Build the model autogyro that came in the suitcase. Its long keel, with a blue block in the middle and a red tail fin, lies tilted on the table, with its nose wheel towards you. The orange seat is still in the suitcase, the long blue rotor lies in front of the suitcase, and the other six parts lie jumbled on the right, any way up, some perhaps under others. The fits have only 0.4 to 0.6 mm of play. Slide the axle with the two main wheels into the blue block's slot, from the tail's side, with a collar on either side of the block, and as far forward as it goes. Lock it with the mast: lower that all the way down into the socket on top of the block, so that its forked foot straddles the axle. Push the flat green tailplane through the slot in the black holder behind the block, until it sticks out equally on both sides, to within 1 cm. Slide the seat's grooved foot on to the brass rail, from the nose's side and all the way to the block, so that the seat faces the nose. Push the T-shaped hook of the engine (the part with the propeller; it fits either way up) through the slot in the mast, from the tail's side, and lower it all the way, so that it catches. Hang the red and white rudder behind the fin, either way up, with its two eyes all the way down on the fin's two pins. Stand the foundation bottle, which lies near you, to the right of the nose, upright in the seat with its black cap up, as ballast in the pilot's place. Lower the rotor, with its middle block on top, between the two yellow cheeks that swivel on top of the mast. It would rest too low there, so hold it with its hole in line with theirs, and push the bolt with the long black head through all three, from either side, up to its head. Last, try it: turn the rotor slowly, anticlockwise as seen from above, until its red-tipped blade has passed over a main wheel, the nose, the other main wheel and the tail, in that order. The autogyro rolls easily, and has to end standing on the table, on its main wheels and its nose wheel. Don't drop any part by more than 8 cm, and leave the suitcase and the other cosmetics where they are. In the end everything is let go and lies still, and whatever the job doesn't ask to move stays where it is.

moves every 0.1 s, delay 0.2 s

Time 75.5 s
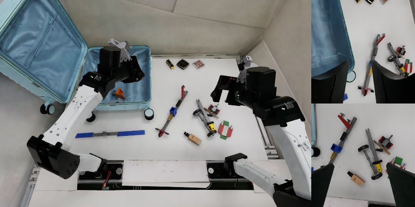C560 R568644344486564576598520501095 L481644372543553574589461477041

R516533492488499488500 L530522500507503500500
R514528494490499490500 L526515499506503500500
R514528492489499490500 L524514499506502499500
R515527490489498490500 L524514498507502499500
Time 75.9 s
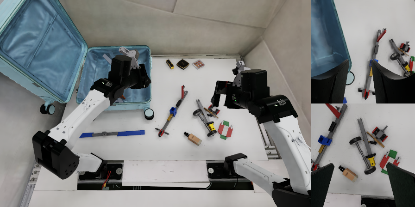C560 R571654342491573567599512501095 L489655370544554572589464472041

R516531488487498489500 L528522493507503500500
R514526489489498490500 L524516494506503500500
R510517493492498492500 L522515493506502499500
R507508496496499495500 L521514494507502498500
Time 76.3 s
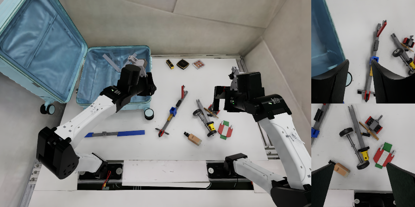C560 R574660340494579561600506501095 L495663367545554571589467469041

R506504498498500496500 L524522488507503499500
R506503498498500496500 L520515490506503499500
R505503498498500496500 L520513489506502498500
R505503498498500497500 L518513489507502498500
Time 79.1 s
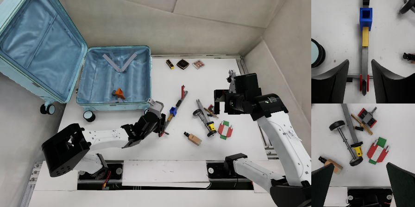C560 R576663339499582557600500502095 L508697340552550569585479452041

hold
hold
hold
hold
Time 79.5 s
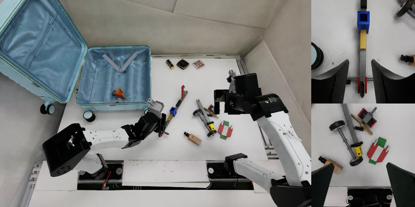C560 R576663339499582557600500502095 L508697340552549570585478451041

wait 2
L505510503499500499500
L510517505
L512520506499501498500
L512516505
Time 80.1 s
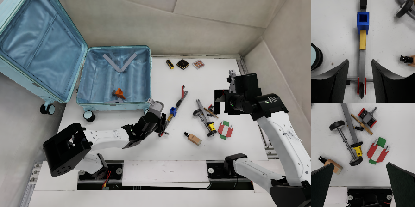C560 R576663339499582557600500502095 L509698340552549570585478452041

L513507504501501495500
L513503504501501495500
L512503502501502496500
L509501501501502497500
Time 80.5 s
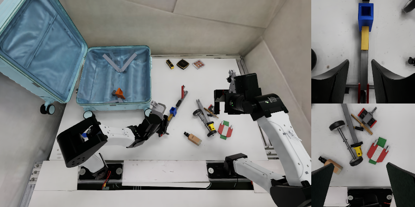C560 R576663339499582557600500502095 L511706342552550569585478452041

L509500502501502497500
L509501502501502497500
L509504502
L508504502
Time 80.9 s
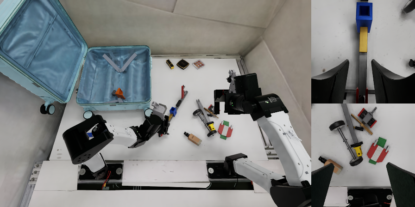C560 R576663339499582557600500502095 L513707342552549570585477452041

L507500501
L506498500
L505498500
L505498500
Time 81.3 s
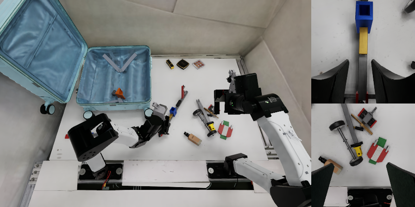C560 R576663339499582557600500502095 L514709343553548570585477452041

L505498500
L504498499
L504498500
L504498500
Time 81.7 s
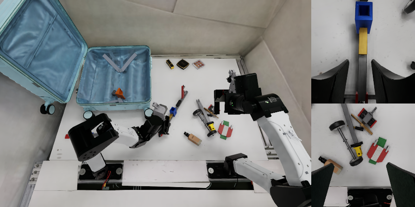C560 R576663339499582557600500502095 L514709343553548570585477452041

L504498500
L503498500
L503498500
L503498500
L502499501
L501498501
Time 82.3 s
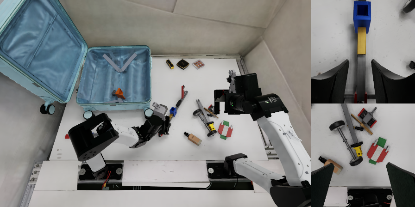C560 R576663339499582557600500502095 L514709342554548569584476451041

hold
hold
hold
L500499501500499500460
L500499501500499500460
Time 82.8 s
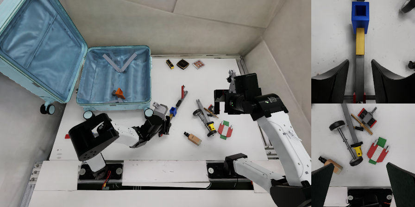C560 R576663339499582557600500502095 L515709342555548569584476451041

L499499501500499500474
L499500501500499500487
L499500500500499500487
L499500500500500500487
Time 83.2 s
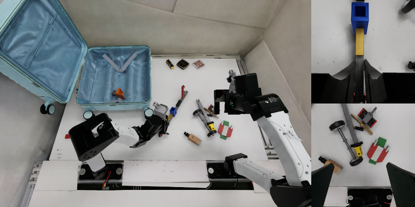C560 R576663339499582557600500502095 L515709342555548569584476451014

L500493503500499501490
L500487506500498502490
L501482513501496504490
L503478520502494505490
L504478532505490509490
L505478541507487511490
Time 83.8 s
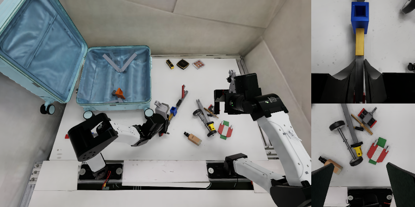C560 R576663339499582557600500502095 L516708344552552568585478452014

L502482537507488509490
L501486538508488508490
L499488535509489508490
L499489535509489508490
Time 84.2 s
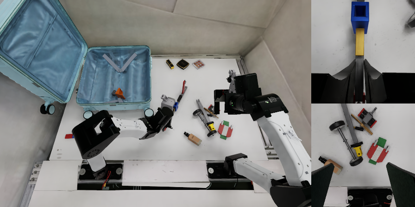C560 R576663339499582557600500502095 L519705351541556571590488457014

L498492533508490507490
L495494529508490506490
L494495526507491505490
L493494522507492503490
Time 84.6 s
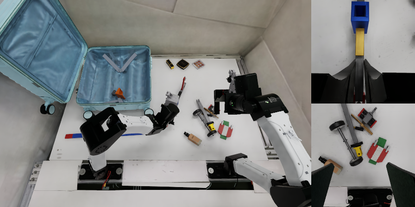C560 R576663339499582557600500502095 L521706356533557575592497462014

L492496518506493502490
L492498516505494501490
L492500516505494500490
L493502515505494500490
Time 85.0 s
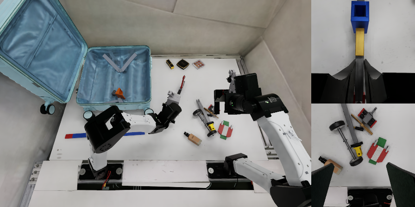C560 R576663339499582557600500502095 L521707358530557577593500464014

L493501515505495500490
L492499514505495500490
L492497514505495500490
L492497513504495500490
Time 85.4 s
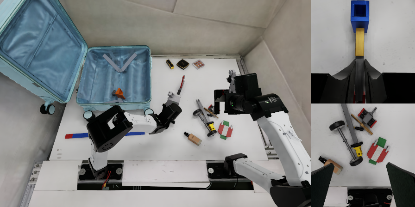C560 R576663339499582557600500502095 L521709359529556577593501464014

L492497513504495500490
L492497513504495500490
L492497513504495500490
L493497513504495500490
L493497511504496500490
L496497507503497500490
L498497503
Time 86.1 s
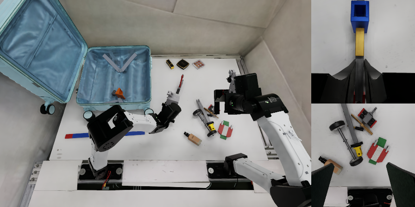C560 R576663339499582557600500502095 L519709361527555579594501467014

L501497500
L503497499
L503497499
L503497499
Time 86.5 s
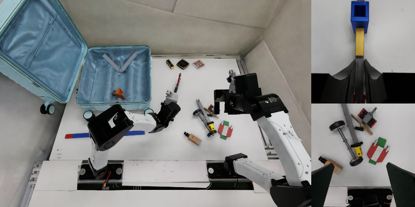C560 R576663339499582557600500502095 L518709362524554580595503469014

L503497499
L503498499
L503498499
L503498499
L503498499
L502498499
R496515499498494501460 L502498499
R493529497496488501460 L502498500
R493528497496488501460 L502498500
R491529496497485502461 L501498500
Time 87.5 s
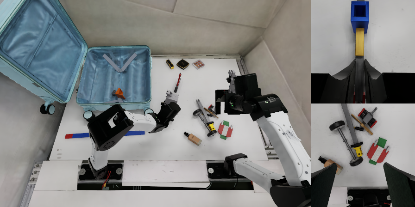C560 R576667338497584555600500505057 L518709362524554580595503469014

R489528497499482503465 L501498500
R491523498500485503480 L501498500
R490525496499484503500 L501498500
R489521498501484503500 L502498500
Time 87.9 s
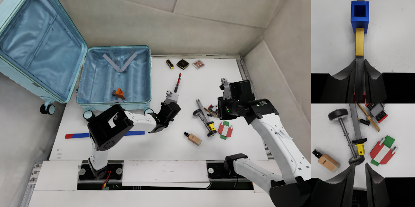C560 R574679335489587548598503517018 L518709362525554581595503469014

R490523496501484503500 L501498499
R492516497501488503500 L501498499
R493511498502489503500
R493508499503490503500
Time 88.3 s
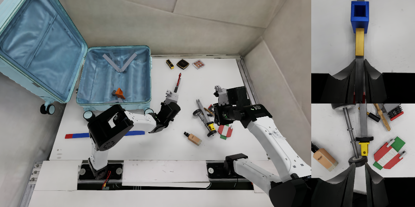C560 R572685334482588544596505528018 L518708362525554581595503469014

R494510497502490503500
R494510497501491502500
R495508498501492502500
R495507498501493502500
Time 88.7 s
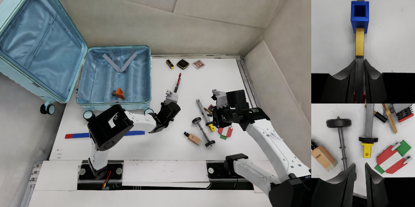C560 R571690332477587543593507536018 L518708362525554581595503469014

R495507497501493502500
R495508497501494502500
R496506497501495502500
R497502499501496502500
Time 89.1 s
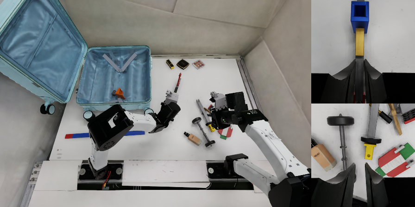C560 R570692332474587542591508540018 L518708362525554581595503469014

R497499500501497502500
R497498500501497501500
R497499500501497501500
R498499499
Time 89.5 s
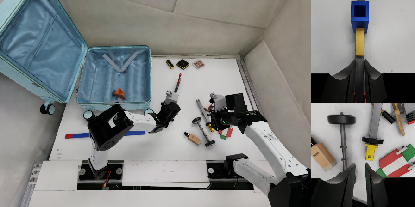C560 R570693331473587542591509541018 L518709362525554580595503469014

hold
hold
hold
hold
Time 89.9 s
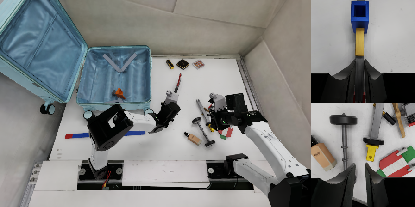C560 R569693331471586542589509544018 L518709362525554580595503468014

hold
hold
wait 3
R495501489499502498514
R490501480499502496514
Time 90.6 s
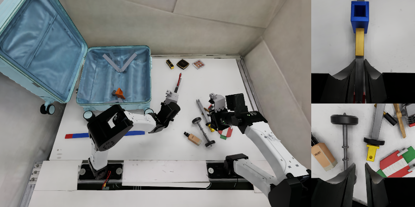C560 R569693331471586542589509544018 L518708362525554580595502468014

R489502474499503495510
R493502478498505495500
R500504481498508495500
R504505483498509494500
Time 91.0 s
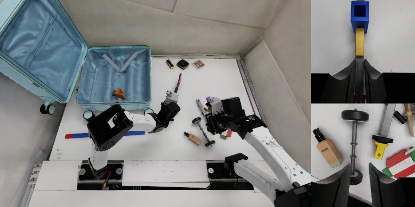C560 R565692326470585543588507548031 L518708362525554580595502468014

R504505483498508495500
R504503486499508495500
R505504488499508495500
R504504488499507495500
